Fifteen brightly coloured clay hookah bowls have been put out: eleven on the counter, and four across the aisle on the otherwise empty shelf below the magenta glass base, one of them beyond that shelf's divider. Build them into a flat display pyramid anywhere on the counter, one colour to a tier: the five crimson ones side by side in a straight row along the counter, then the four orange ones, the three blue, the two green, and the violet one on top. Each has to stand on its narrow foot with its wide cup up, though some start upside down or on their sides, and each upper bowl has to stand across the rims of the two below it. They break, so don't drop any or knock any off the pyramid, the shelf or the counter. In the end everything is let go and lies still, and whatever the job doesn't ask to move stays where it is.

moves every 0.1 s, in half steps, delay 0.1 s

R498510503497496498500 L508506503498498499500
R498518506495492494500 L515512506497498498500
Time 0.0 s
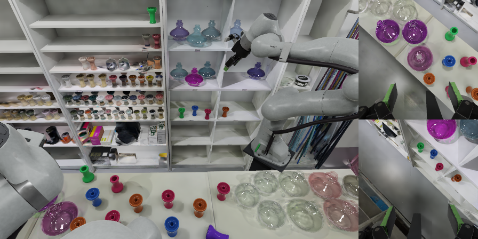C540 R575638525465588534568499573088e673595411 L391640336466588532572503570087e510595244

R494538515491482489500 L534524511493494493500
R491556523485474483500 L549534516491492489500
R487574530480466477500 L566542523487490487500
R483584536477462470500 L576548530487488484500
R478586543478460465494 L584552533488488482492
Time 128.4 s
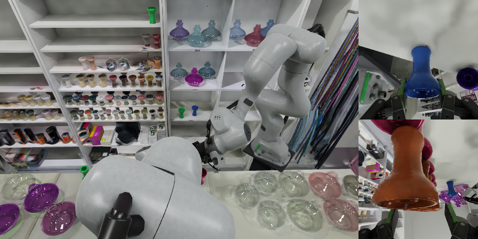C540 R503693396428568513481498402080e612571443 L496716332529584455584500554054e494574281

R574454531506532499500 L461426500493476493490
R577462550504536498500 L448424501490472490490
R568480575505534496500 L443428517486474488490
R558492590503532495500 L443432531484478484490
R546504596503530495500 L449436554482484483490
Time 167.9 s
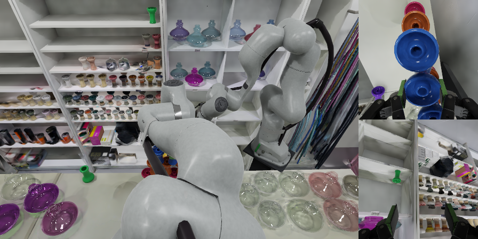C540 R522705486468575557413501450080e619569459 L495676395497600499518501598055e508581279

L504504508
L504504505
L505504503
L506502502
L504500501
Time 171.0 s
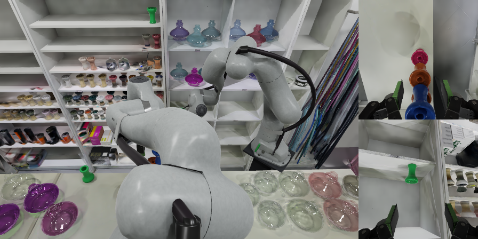C540 R515737539479567571405503469080e570595462 L460673398491600500500500600067e505579287

R489566580496518507500 L389528492498494513500
R488566579496518507500 L391528494496496509500
R487566576494518505500 L393530497497500505500
R488568574494520505500 L395528499
R489568573494520505500 L398528501497504498500
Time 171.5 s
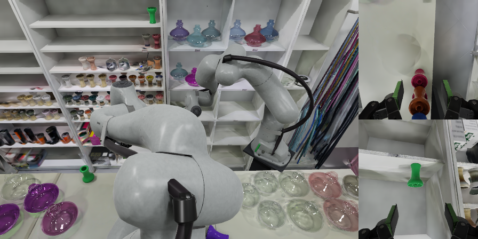C540 R513747555484565574403503476080e563607470 L441677398487599500495499600067e502578294

R491566571492520504500 L400526502496506495500
R491560566492518504500 L402524506498508492500
R491554564491516503500 L403520511498510489500
R492546558492514504500 L403520514498512489500
R494540552492512504500 L404520517499514487500
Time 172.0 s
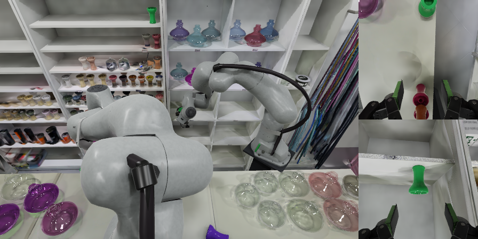C540 R511757569490564576401502485080e558620477 L421681397492600500498500600067e485574302

R496534545492512504500e507534551 L407522519499516487500
R499530540491512503500e508528549 L409524520499518487500
R500526536491510503500 L412526523501518488500
R501520537492510504500 L415528525503518488500
R502518533492510504500 L421532531506518487500
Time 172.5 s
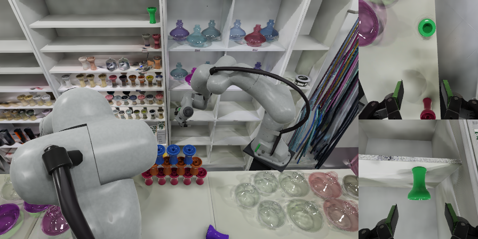C540 R510762576492564577401502488080e557627483 L402686397495600497509503600067e458572303

R501518527492510504500 L425536532506518487500
R501516523492508504500 L429548529504520491500
R501516520492508504500 L434554526502520494500
R504512515491508503500 L457538521500514500500
R503510514491508503500 L468536519499512502500
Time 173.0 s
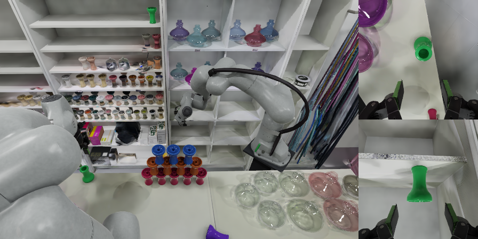C540 R509763580493563577401502489080e558630485 L389694400502600500519499598067e430577299

R504510512491506503500 L473532515499512504500
R504508512491506503500 L473530511500512507500
R506508509491506503500 L479520510500510507500
R507508507492508504500 L482518509500508507500
R505508506492508504500 L484516509500508507500
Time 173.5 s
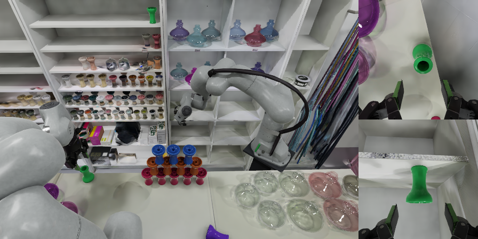C540 R509764582493564577401502489080e558631486 L385702401503600500524499597067e421582301

R505508506492508504500 L486514510500506507500
R505506506492508504500 L488514511500506507500
R505506506492506504500 L489508509501504506500
R508504506492506504500 L490506510501504506500
R508504506491506503500 L489506509500504507500
